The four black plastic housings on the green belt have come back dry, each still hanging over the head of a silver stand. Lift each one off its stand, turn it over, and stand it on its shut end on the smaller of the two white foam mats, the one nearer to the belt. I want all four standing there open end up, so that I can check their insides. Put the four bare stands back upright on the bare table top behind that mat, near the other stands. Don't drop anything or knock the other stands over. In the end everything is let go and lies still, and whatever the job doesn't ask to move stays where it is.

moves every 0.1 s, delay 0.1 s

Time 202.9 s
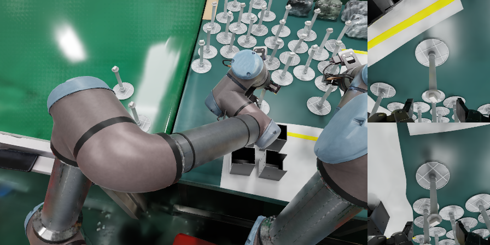C558 R633685404521579558406500534065 L566684405541579545427500568065

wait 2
L485499509500497500500
L441495529500491500500
L376490555500481500500
L383490551500482499500
L406492540500486499500
L361490546500479499500
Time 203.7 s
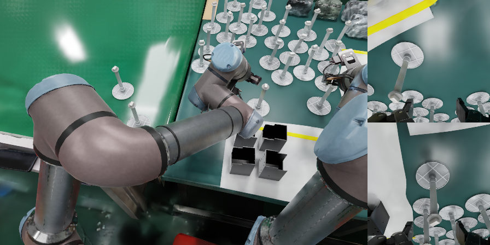C558 R633685404521579558406500534065 L547683415536579549420500560065

L388492534500484500500
L320489540500474500500
L354491529500479500500
L386493520500484500500
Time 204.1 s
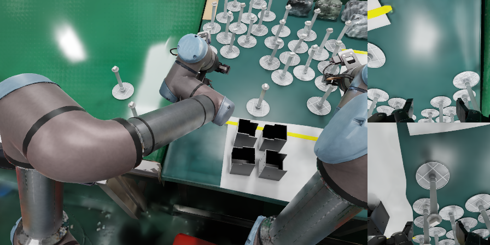C558 R633686404521579558406500534065 L522681425530579553413500549065

L342492514500477500500
L376494508500482500500
L321492498501473500500
L358494495501479500500
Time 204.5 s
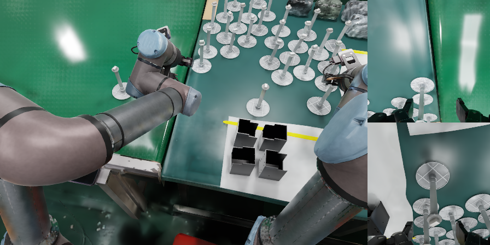C558 R633686404521579558406500534065 L483679432519579558405500531065

L393496494501484500500
L372496483500481500500
L362496474500479500500
L383496476500482500500
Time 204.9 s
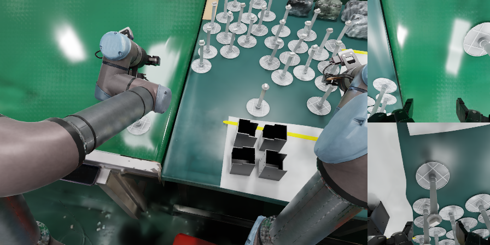C558 R633686404521579558406500534065 L451677431509579561401500515065

L400497476500484500500
L435498483500490500500
L461499489500493500500
L478500494500496500500
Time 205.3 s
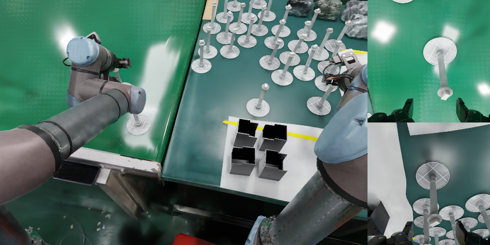C558 R633686404521579558406500534065 L426677427501579561400500502065

L489500497
L494500499
L497500499
hold
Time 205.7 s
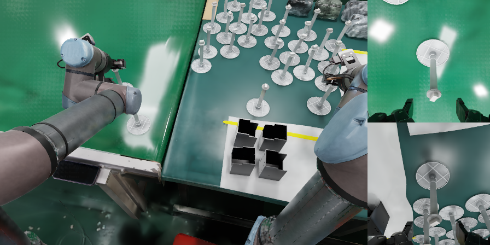C558 R633686404521579558406500534065 L422677426499579561400500499065

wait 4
R502498499 L501502502
R503497497 L501505504
R507493494 L501509507
R510490492 L500515510
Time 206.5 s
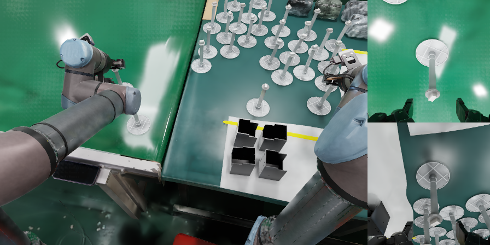C558 R633685404521579558406500534065 L422677426499579561400500499065

R512488489 L500518512
R514487488 L500520514
R514486487 L500521514
R515486487 L500521515
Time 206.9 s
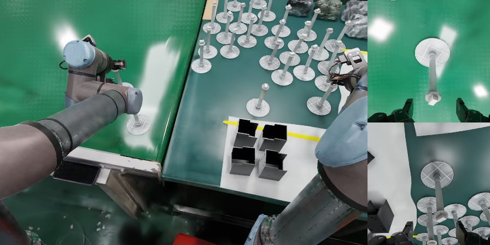C558 R636682401521579558406500534065 L422680428499579562400500499065

R515485487 L500521515
R514486487 L500521514
R514486487 L500518512500501500460
R514486487 L500515510500501500460
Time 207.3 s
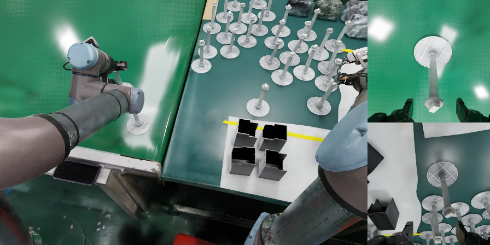C558 R640679398521579558406500534065 L422685432499579562400500499065

R514486487 L500511507500501500460
R513487488 L500507504
R511489490 L501505503500500500460
R510489491 L501501502500500500462
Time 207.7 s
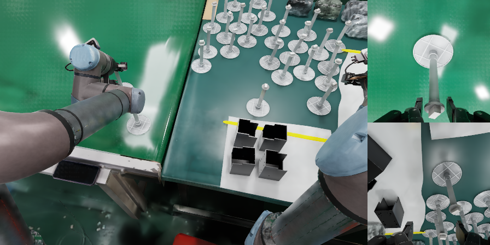C558 R643676395521579558406500534065 L422687433500579562400500499033

R510490492 L501499501500500500471
R509490492 L501497501499500500471
R507492494 L501497500499500500471
R509491493 L501491500
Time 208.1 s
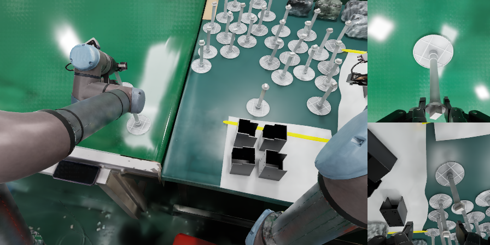C558 R645673393521579558406500534065 L422687434499579562400500499028

R510489492 L501486500
R512487490 L501481501
R514486489 L501479501
R513487489 L501480501
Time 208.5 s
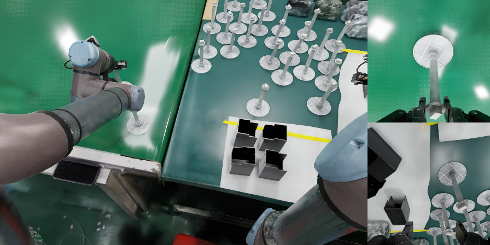C558 R647671391521579558406500534065 L422685434499579561400500499028

R511489491 L501482500
R508492493 L501487500
R505495496 L501491500
R502497498 L501495500
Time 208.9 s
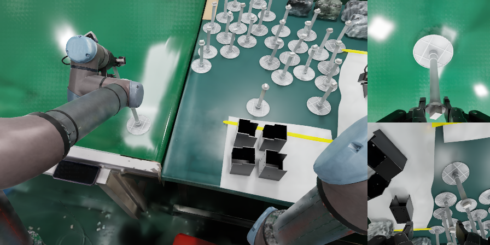C558 R650668389521579558406500534065 L422681434499579561400500499028

R501498499 L501497501
hold
hold
hold
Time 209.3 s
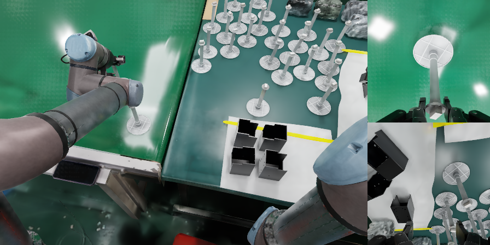C558 R651668388521579558406500534065 L422679434499579561400500499028

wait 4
L508501504500501500490
L530500515500505500490
L567500530500510500490
L612500545500516500490
L600500539500514500490
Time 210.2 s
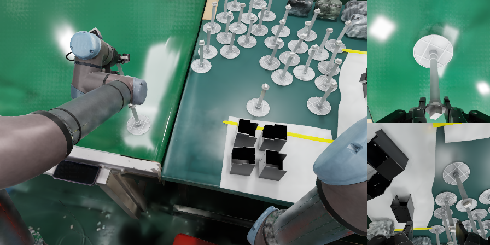C558 R651668388521579558406500534065 L429679437502579561400500503028

L637501544500519500490
L606502531500515500490
L648503533500520500490
L616503523500515500490
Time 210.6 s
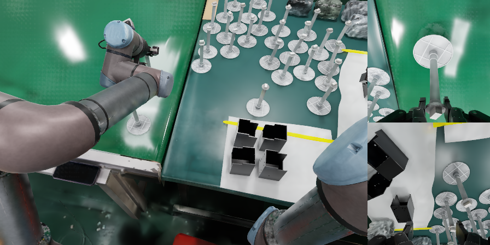C558 R651668388521579558406500534065 L454679445509579561401500515028

L662505520500521500490
L628505512500516501490
L673508504500522501490
L635507499500517501490
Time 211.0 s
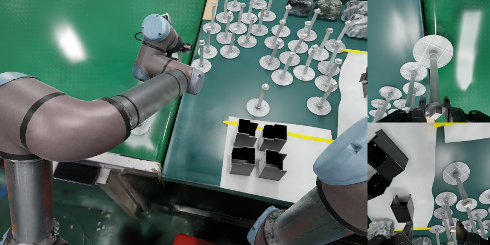C558 R651668388521579558406500534065 L487679450519579559404500530028

L601506497500513500490
L636509485499517500490
L606508486499513500490
L655511470499519500490
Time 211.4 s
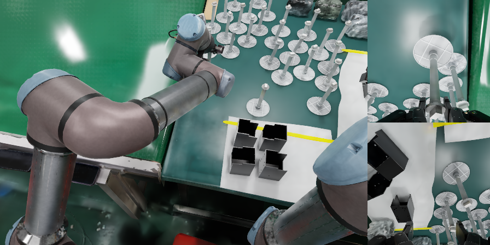C558 R651668388521579558406500534065 L523681448527579555410500544028

L623510474500515500490
L656513456500520501490
L619511464500515501490
L639513448500518501490
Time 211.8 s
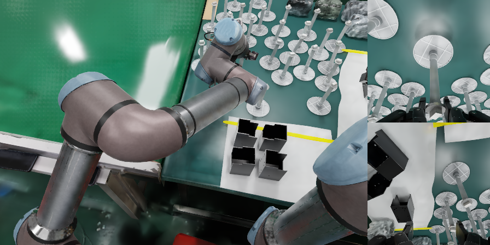C558 R651668388521579558406500534065 L551683442534579552416500555028

L604511458500514500490
L614512448500515500490
L608512445500515500490
L592511451500513500490
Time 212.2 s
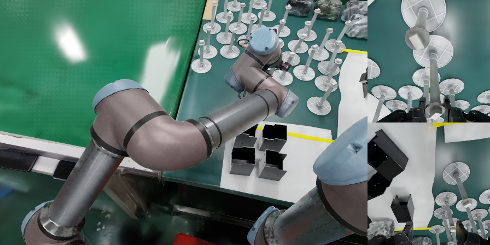C558 R651668388521579558406500534065 L584685429541579546425500566028

L566509463500509500490
L540506476500506501490
L521504487
L510503494
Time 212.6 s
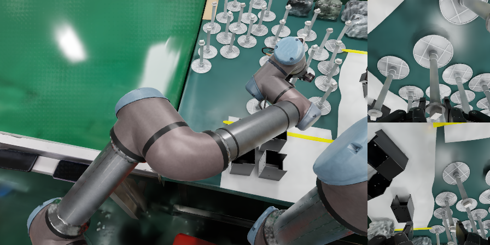C558 R651668388521579558406500534065 L601687418545579542431500573028

L504503497
L501503499
L500502500
hold
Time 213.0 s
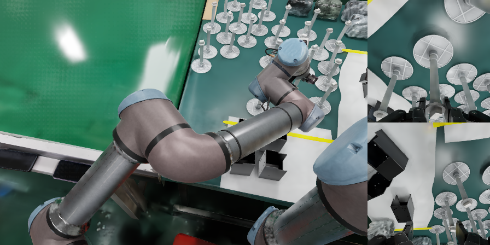C558 R651668388521579558406500534065 L603688417545579542432500574028

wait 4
L499503500
L499506500
L499511500
L499516500
L500517500
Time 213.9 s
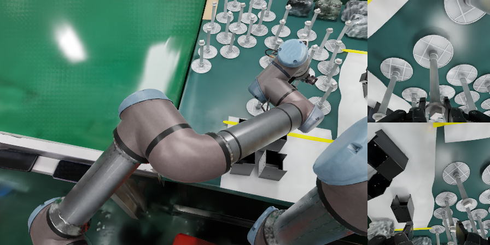C558 R651668388521579558406500534065 L603689417545579542432499574028

L500517501
L500513501
L500510500
L498504499500499499537
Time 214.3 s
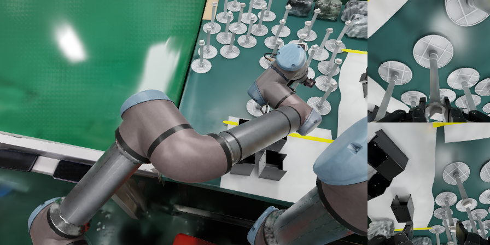C558 R651668388521579558406500534065 L603693417545579542432499574028

L497499498500499499537
L494493495500500500537
L492486493500500500537
L491480491500500500531
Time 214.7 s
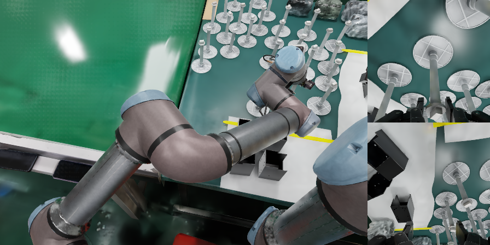C558 R651668388521579558406500534065 L603694416545579542432500573041

L490478490500500500516
L490478489
L490477488
L491479489
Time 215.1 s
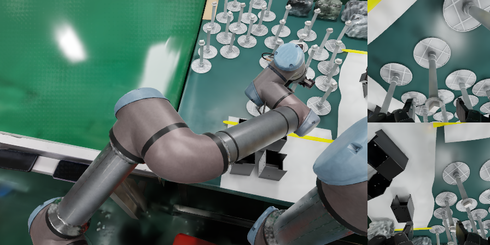C558 R651668388521579558406500534065 L600690415545579542432499573065

L492482491
L495486493
L497490496
L498493497
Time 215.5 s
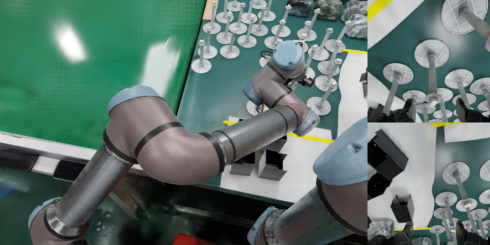C558 R651668388521579558406500534065 L598686413544579542432499573065

L499495498
L500496499
L500496499
L500497499
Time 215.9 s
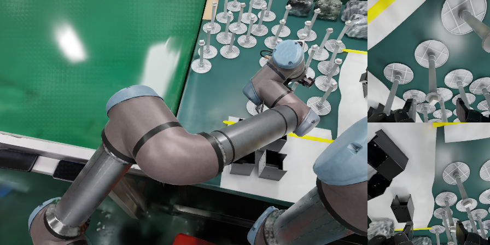C558 R651668388521579558406500534065 L598685412544579542432499573065

L500497499
hold
hold
hold
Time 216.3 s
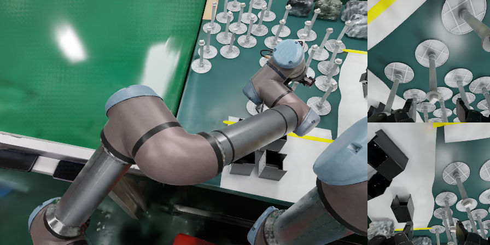C558 R651668388521579558406500534065 L598685412545579542432500573065

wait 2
L496500501
L485497504500498500500
L467492508500496500500
L443485513500493500500
L419480516500489500500
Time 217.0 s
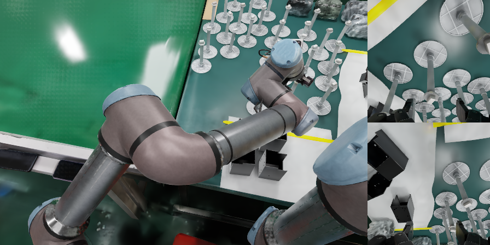C558 R651668388521579558406500534065 L595684413544579542431500573065

L395476516500487500500
L373474513500484500500
L396479509500487500500
L381480503500486500500
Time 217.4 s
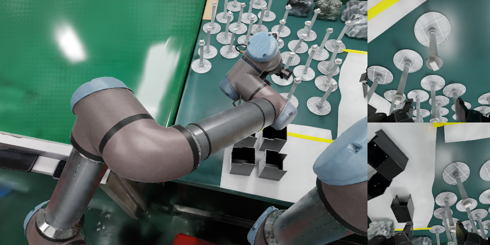C558 R651668388521579558406500534065 L572678417540579546424500565065

L368481496500484500500
L392486494500487500500
L374487486500485500500
L360490477500483500500
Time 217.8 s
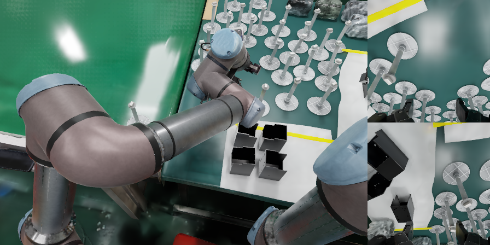C558 R651668388521579558406500534065 L547674418535579550418500557065

L386493479500486500500
L371496469500484500500
L362500459500483500500
L389501465500486500500
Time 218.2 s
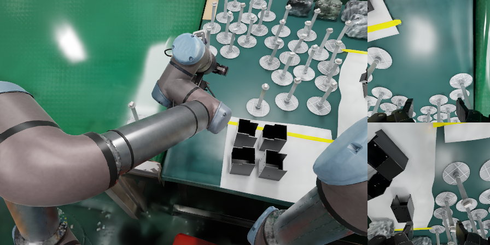C558 R651668388521579558406500534065 L514671414527579555411500545065

L380505455500485500500
L377509447500484500500
L402509456500488500500
L398513448500487500500
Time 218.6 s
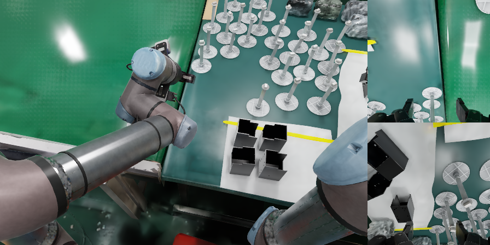C558 R651668388521579558406500534065 L485672405520579558406500534065

L400516444500487500500
L401518440500486500500
L408519441500487500500
L423518448500489500500
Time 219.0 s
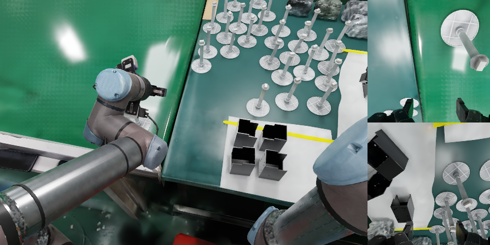C558 R651668388521579558406500534065 L460675393514579560403500523065

L443515460500492500500
L463510473500494500500
L478506484500497500500
L488503492
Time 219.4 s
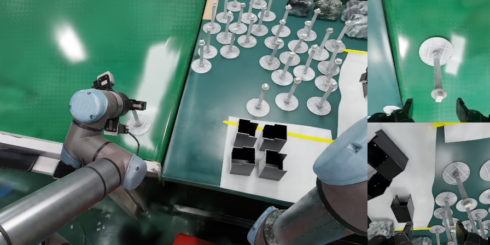C558 R651668388521579558406500534065 L445679383510579560401500516065

L494502497
L497501499
L498501500
hold
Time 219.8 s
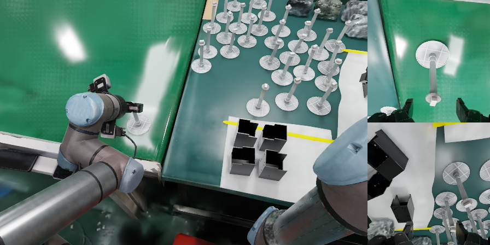C558 R651668388521579558406500534065 L443679381509579561401500515065

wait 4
L501503502
L501505504
L502509507
L502512511
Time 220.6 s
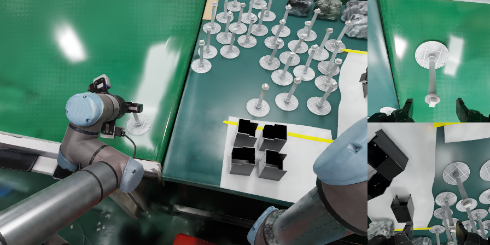C558 R651668388521579558406500534065 L442680382509579561401500515065

L502515514
L502516515
L502517516
L502516515
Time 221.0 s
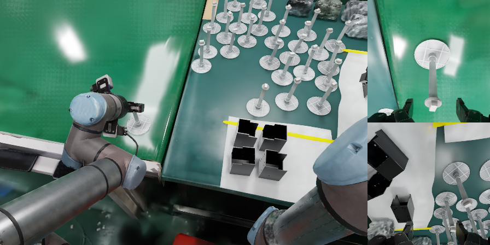C558 R651668388521579558406500534065 L443683385509579560401500515065

L502513512
L502512511500500500460
L502510510500500500460
L501508508500500500460
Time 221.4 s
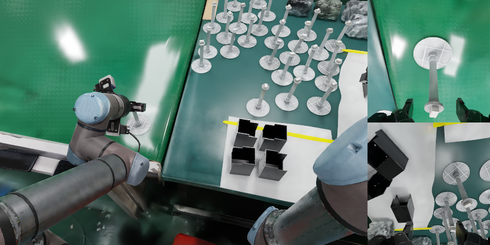C558 R651668388521579558406500534065 L443687387509579560401500515065

L501505506
L501500504501500500460
L500496502501500500462
L500489501501500500471
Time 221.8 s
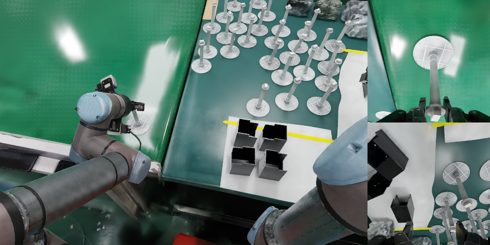C558 R651668388521579558406500534065 L444689389509579560401500515028

L500484501500500500472
L500479501500499500472
L500476501
L500478500
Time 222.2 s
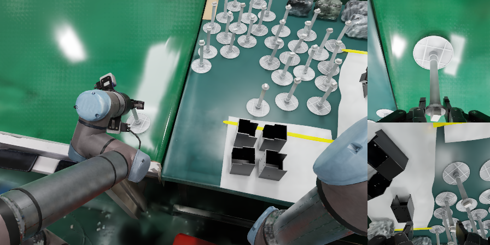C558 R651668388521579558406500534065 L444686389509579561401500515028

L500480500
L501486500
L501490500
L501494500
